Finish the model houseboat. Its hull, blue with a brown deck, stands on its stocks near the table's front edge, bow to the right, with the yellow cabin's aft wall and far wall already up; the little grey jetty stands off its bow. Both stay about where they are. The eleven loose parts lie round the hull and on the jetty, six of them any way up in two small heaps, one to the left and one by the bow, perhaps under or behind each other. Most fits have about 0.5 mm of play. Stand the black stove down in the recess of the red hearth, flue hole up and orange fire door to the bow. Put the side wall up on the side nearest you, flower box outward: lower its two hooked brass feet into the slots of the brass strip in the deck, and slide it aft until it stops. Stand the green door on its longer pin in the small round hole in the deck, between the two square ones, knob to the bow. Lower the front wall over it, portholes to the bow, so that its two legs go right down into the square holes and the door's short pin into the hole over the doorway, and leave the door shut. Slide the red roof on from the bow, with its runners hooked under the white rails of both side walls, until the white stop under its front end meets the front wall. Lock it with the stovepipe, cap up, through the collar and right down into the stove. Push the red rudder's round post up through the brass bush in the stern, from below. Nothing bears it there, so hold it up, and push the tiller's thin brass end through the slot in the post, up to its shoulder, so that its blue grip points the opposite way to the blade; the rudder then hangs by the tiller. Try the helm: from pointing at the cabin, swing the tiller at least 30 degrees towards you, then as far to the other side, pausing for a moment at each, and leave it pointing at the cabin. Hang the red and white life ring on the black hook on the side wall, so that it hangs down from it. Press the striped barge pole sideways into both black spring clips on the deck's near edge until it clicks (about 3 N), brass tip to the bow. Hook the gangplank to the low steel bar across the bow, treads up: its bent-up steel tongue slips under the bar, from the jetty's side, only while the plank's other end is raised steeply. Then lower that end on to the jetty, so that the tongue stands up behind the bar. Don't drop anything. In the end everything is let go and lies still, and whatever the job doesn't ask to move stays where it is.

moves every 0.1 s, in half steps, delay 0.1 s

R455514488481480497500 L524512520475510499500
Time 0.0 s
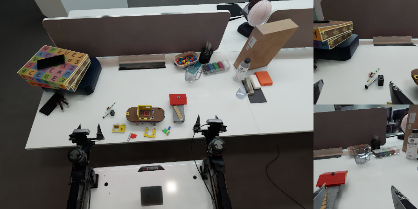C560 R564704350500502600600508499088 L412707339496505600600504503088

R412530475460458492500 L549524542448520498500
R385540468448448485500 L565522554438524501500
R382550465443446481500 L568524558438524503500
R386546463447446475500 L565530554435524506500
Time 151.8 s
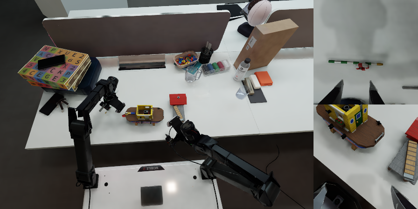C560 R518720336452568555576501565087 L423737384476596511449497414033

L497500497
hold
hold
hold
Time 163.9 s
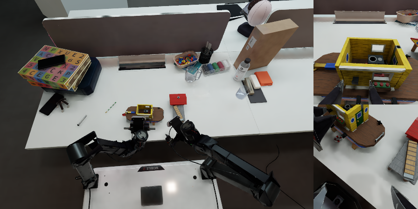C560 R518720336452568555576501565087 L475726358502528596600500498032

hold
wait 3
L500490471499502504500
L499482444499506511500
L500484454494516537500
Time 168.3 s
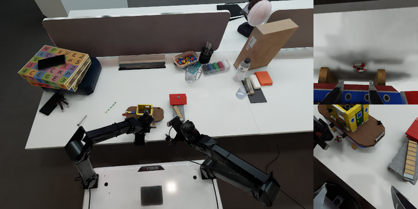C560 R518720336452568555576501565087 L477740349501591542400500503032

L501536518
L504524513
L503522512
L502514506
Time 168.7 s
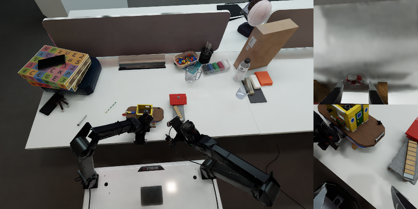C560 R518720336452568555576501565087 L476747353501591542400500502032

L501506502
L500504500
L500504500
L500504500500498500482
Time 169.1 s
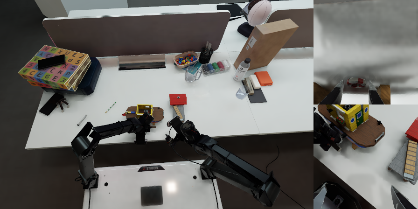C560 R518720336452568555576501565087 L477747353501591542400500503032

L501504498500500500482
L499504498500500500489
L500504500500500500490
L499504498501500502490
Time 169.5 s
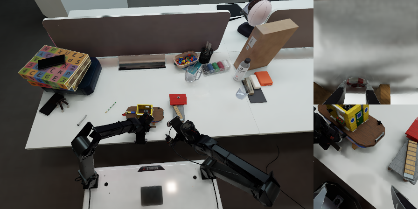C560 R518720336452568555576501565087 L477747354501590543400500502025

L508486492
L515468486500498500490
L521456480
L522448483
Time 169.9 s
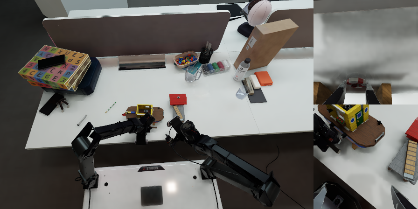C560 R518720336452568555576501565087 L478746351501591542400499503025

L512462492
L504478499
L499488502
L499488504
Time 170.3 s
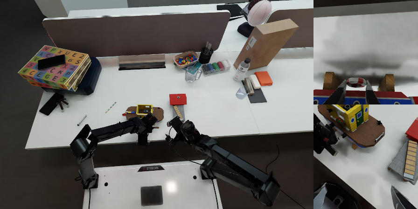C560 R518720336452568555576501565087 L480741349501591541400500502025

L501488504
L501488504
L501490504
L501492502
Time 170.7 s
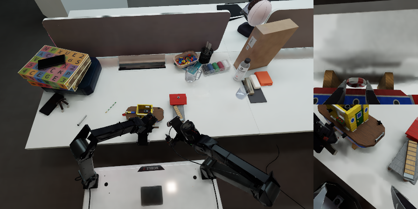C560 R518720336452568555576501565087 L480741350501591542400500502025

hold
hold
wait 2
L499488475503492495490
L498476449504482491490
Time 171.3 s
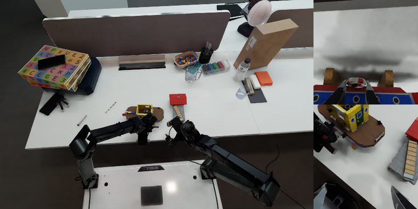C560 R518720336452568555576501565087 L480740349501590543400500501025

L497478451510460476490
L494488471513440465490
L492492488517430456490
L496488493519428449490
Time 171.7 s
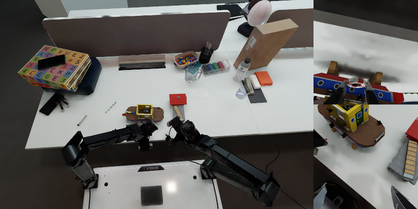C560 R518720336452568555576501565087 L480736342502587550404515477025

L498488494518430447490
L499488496518430445490
L498488501517432443490
L497486503517434441490
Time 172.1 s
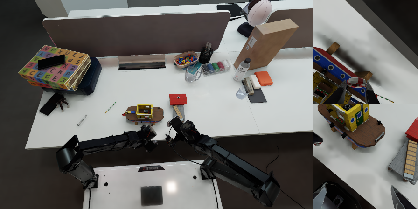C560 R518720336452568555576501565087 L479733340504580561431546444025

L497486505516436437490
L497486505515436436490
L496486507515438436490
L496486509515440436490
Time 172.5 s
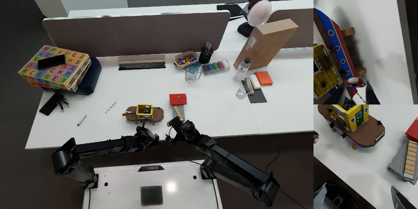C560 R518720336452568555576501565087 L478731340505572570477569431025

L496486514517442433490
L496486516516442431490
L497484518515444427490
L495484518515446427490
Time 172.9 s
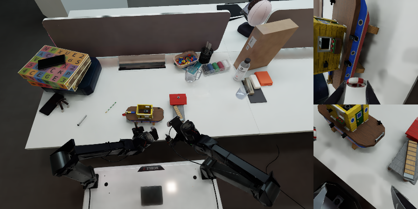C560 R518720336452568555576501565087 L477729342505563578529573439025

L493484521515448427490
L494486524515448427490
L493486527514450425490
L493486527516452423490
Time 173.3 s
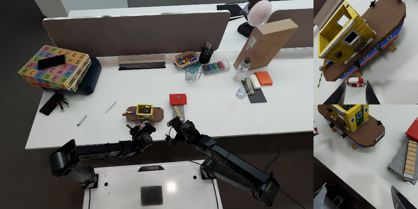C560 R518720336452568555576501565087 L476727345506554584574555460025

L491488527516454423490
L492486531516456423490
L495492541512466439490
L495496549509474452490
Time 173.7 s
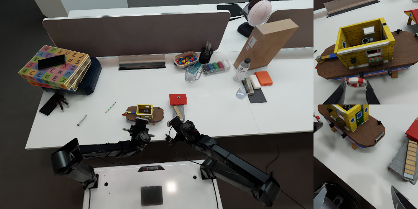C560 R518720336452568555576501565087 L475725350504544590598517487025

L498500532505488474490
L506498513503496487490
L505500505
L505502503
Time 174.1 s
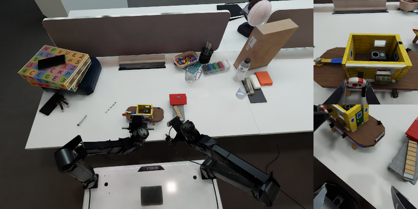C560 R518720336452568555576501565087 L474724355502541591600502497025

hold
hold
hold
hold
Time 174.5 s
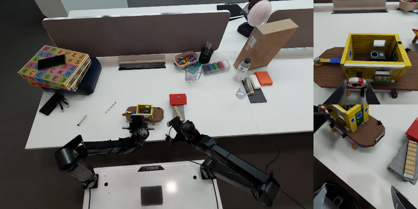C560 R518720336452568555576501565087 L474725355502541591600502497025

hold
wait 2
L501500502
L503498503501502502490
hold
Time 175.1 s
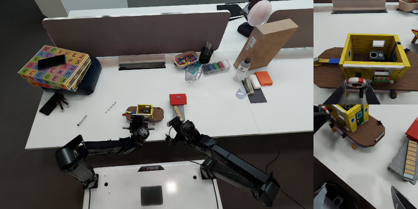C560 R518720336452568555576501565087 L475725355503541591600501497025

hold
hold
hold
L501502502
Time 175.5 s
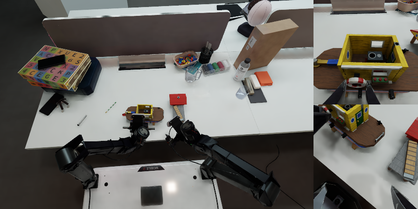C560 R518720336452568555576501565087 L475724355503541591600502496025

L501502504
L500500506
L500500506
L499500504
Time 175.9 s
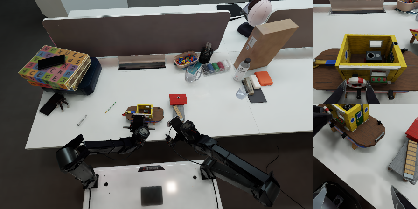C560 R518720336452568555576501565087 L476725356504541591600502495025

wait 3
L496498501
L494498500
L496498499
hold
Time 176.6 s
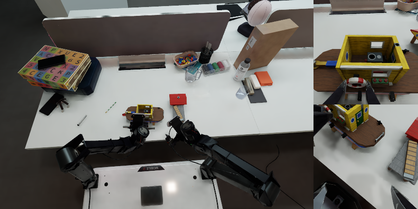C560 R518720336452568555576501565087 L475725356504541591600502495025

hold
hold
hold
hold
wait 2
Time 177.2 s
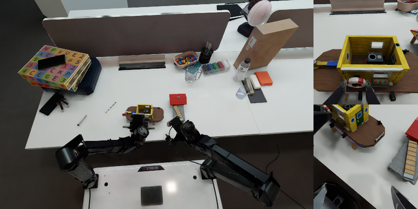C560 R518720336452568555576501565087 L475724356504541591600502495025

L501500504
L501500510
L501500512
L503500512
L502500508
L504500505
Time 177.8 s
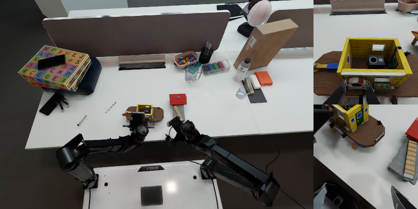C560 R518720336452568555576501565087 L475724358504541591600502495025

hold
hold
hold
hold
hold
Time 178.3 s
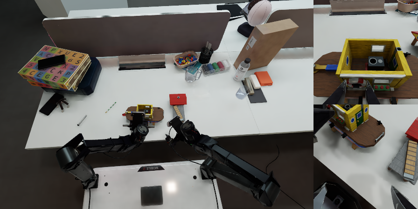C560 R518720336452568555576501565087 L475724358504541591600502495025

hold
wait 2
L499504498
L498508499
L498512499
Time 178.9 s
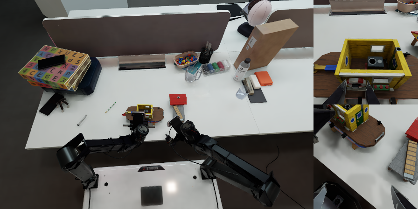C560 R518720336452568555576501565087 L475724358504541591600502495025

L498512499
L498508499
L498504499
L498504499
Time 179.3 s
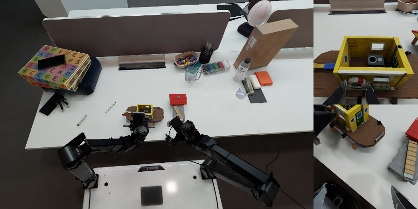C560 R518720336452568555576501565087 L475726358504541591600501495025

L498504499
L498504499
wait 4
L500502500498500501514
L500502500498500501507
hold
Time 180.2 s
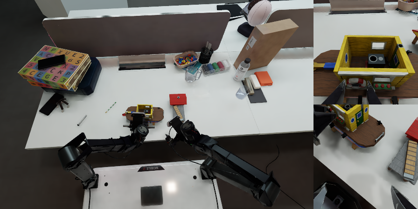C560 R518720336452568555576501565087 L475726358504541591600502495030

hold
hold
hold
hold
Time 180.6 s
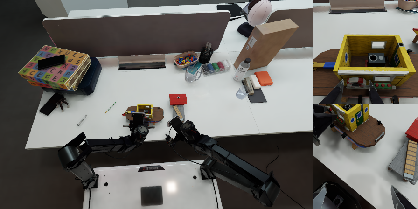C560 R518720336452568555576501565087 L475726358504541591600502495032

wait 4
L494486472499500502500
L489472447495500505500
L455470465479504529500
L424482496461508553500
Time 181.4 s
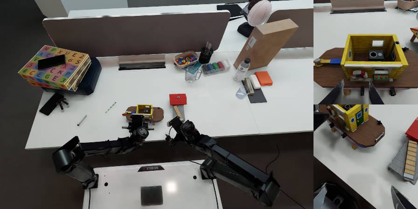C560 R518720336452568555576501565087 L474723353503544590600505494032

L404498521447514563493
L403514525438520561493
L400526534429524551493
L400530543425526542500
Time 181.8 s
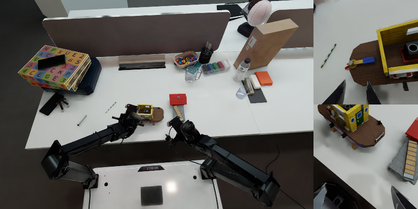C560 R518720336452568555576501565087 L457720359490569572593532482026

L402542550424528525494
L405548554425528515500
L411552560430526501500
L418554563435524491500
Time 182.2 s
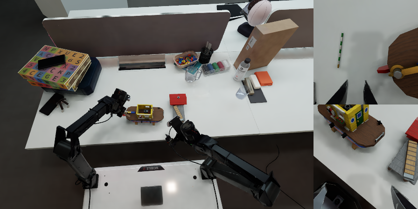C560 R518720336452568555576501565087 L438727372486592536585530456020

L425556565443520481500
L430558563447518475500
L463536531468512482500
L493514496483508492500
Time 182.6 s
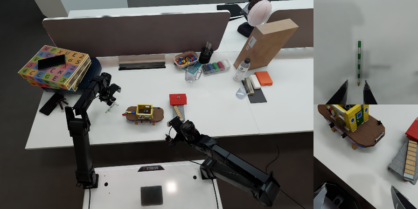C560 R518720336452568555576501565087 L422738387497600505583505444020

L513494488495506495500
L513494496499506496500
L507498494
L505498495
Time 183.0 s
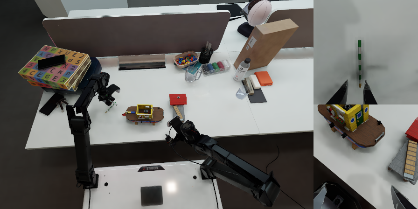C560 R518720336452568555576501565087 L422738386499600501581501442020

L503498495
L501498498
hold
hold
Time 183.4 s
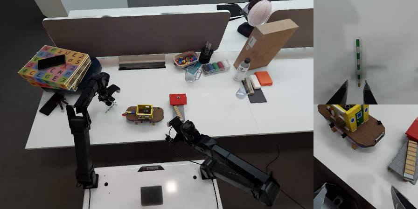C560 R518720336452568555576501565087 L422738386500600500581500441020

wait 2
L500520500500498500500
L498542501
L499548504
L498540507502498499500
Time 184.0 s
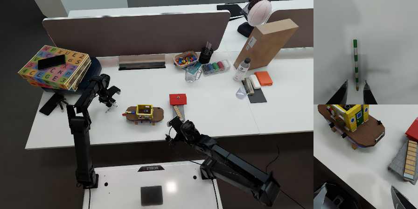C560 R518720336452568555576501565087 L422742385500600500581500441020

L500534506
L499532504
L499522502
L498514501
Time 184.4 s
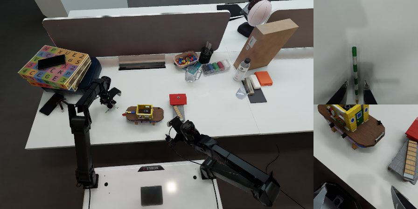C560 R518720336452568555576501565087 L422747386500600501581500441020

L499508502
L499508502
L498508501498498501480
L499506502498498501480
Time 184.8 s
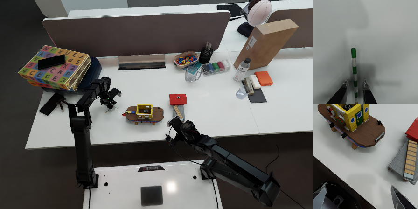C560 R518720336452568555576501565087 L422748386500600500581500441014

L499502502500498500492
hold
hold
hold
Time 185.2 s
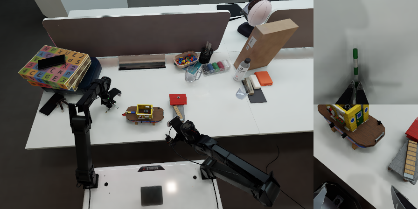C560 R518720336452568555576501565087 L422748386500600500581500442004

L500484500
L500468500
L499454498
L499450498
L499462498
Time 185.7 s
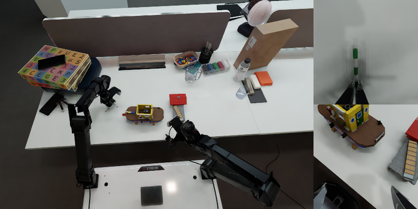C560 R518720336452568555576501565087 L422744386500600499581499442004

L499476498
L499488498
L499488498
L500488500
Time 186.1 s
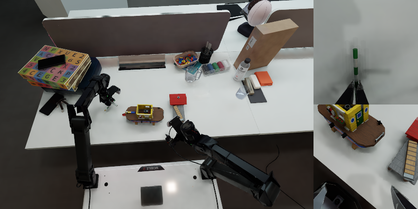C560 R518720336452568555576501565087 L422742386500600499581499442004

L502488499
L500490500
L500494500
hold
hold
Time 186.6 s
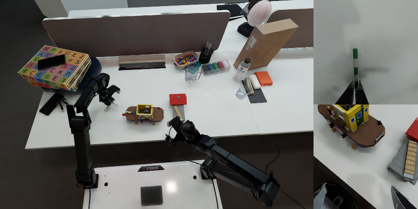C560 R518720336452568555576501565087 L422740386500600500581500442004

hold
L525480462517484510497
L551460423534468517497
L576444414552456515497
L583450425564448505497
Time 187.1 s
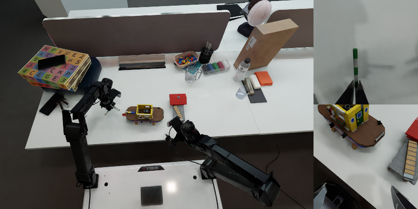C560 R518720336452568555576501565087 L427735375492599511587512452004

L572462430567440494497
L566464438568438485497
L567470450567440473497
L564474455567442467497
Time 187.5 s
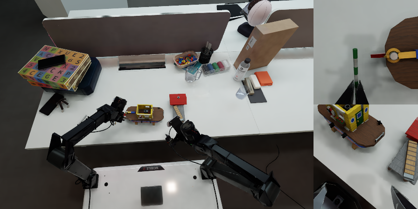C560 R518720336452568555576501565087 L442728359486588545597522489004

L564480461564446455497
L561482466563450449497
L559488475559454442497
L557492480555456437497
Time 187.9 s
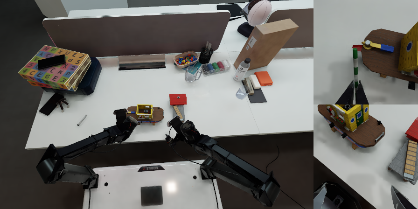C560 R518720336452568555576501565087 L454725350489569571598494521004

L554496485551460432497
L555500489548462428497
L554506493543466425497
L551506496542470422497
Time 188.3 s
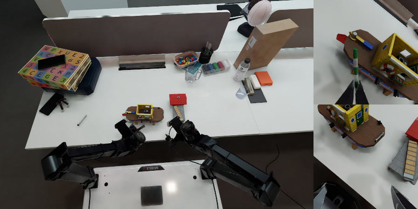C560 R518720336452568555576501565087 L465726346495549587580449533004

L549510499539472418497
L548512501534476416497
L548516507530480413497
L547518512527482411497
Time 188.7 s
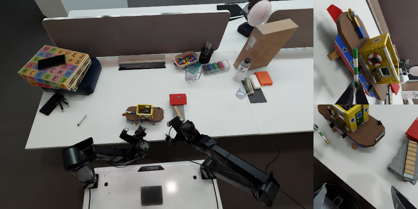C560 R518720336452568555576501565087 L475730345500530595541413527004

L534516526520486432497
L522510540516490452497
L511504530509494474497
L503504512503498489497
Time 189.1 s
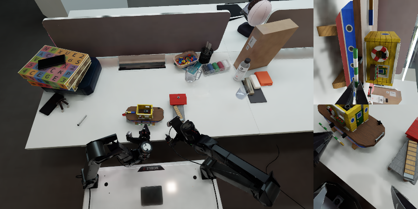C560 R518720336452568555576501565087 L482733350502518598504402518004

L500502500
hold
L499504498
L499504498
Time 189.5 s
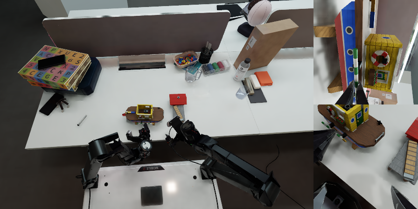C560 R518720336452568555576501565087 L482733351502517598500402517004

hold
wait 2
L505502503501502502497
L510502506
L508500508
